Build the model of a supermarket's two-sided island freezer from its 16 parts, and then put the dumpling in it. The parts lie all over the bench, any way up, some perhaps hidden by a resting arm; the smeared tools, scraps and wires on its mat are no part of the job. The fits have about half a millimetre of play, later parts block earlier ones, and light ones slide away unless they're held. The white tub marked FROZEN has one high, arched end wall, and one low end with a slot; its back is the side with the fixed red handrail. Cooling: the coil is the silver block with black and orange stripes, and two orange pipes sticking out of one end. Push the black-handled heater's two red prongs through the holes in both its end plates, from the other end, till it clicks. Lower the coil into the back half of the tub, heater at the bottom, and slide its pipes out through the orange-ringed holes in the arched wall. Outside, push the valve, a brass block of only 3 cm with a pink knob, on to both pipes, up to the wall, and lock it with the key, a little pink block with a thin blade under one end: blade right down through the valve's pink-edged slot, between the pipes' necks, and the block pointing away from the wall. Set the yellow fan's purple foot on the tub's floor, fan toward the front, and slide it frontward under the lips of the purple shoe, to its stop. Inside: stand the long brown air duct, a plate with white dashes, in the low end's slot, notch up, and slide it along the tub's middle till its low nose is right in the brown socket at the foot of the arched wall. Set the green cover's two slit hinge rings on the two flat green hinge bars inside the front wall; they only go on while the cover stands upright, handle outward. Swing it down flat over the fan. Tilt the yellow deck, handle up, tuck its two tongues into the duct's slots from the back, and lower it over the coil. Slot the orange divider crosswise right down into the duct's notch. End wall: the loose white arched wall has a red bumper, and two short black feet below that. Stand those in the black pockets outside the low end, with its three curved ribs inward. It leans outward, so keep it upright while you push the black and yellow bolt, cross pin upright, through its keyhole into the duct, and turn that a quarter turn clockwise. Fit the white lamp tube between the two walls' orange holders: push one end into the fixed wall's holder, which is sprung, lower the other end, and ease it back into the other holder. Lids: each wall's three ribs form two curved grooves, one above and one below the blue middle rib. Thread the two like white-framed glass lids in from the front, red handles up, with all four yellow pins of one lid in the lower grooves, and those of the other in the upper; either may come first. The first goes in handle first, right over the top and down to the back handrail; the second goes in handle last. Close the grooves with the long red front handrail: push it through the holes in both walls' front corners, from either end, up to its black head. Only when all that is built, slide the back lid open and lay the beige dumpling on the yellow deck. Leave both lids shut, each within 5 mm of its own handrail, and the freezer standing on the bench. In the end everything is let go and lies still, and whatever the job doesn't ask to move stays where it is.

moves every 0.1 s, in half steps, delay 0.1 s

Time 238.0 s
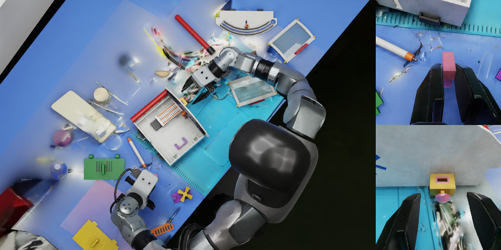C580 R509792328435548441435507576044e577757329 L484790270538575554582499443012e495735216

L532368623576508481490e502542518
L522370594568506483490e504538517
L511400555550502488490e504524509
L500444522526500495490e502510503
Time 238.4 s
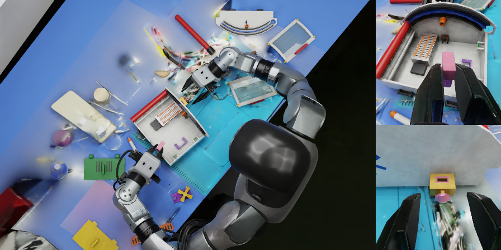C580 R509792328435548441435507576044e577757329 L490771290549543576580513442012e495742219

L498476504509500499490
L497490499
L499494498
L499496498
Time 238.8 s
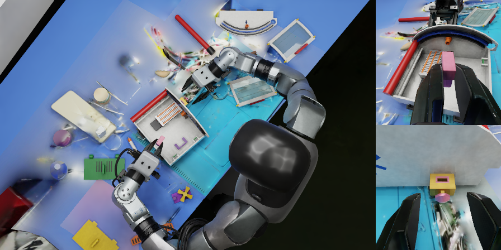C580 R509792328435548441435507576044e577757329 L490767292549536579580516443012e495743220

L497496499
L497496499
L497496499
L497496499
L497496499
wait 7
R502488499
R505476497499498503500
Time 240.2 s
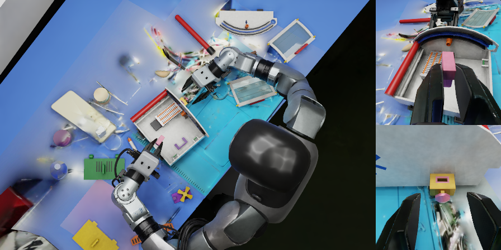C580 R510792328436548441435507576044e578756329 L490766292549536579580516443012e495743220

R504466495499496506500
R502462496499496506500
R502462496499498506500
R504464495499498506500
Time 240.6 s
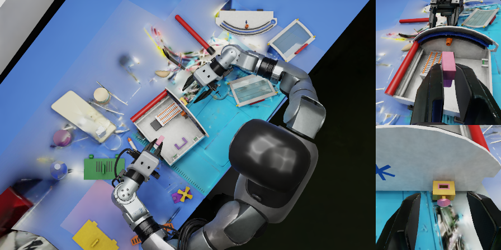C580 R510788328436547440434505575044e579755330 L490766292549536579580516443012e495743220

R503464493499498506500
R502472496
R499474491499498503491
R496474486499498503491
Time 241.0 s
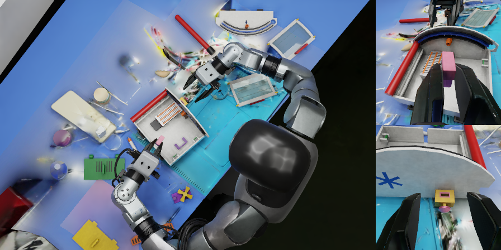C580 R511782327435546439433503574043e582754331 L490766292549536579580516443012e495743220

R493470483501496502494
R493470483
R492470484501498502500
R491468482501498502500
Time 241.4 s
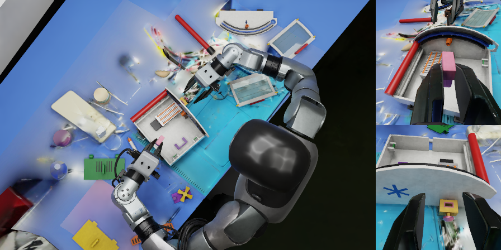C580 R511778324437546438431503572035e582753332 L490766292549536579580516443012e495743220

R489466483501498502500
R492474488
R491476487503498501493
R489476483504498499493
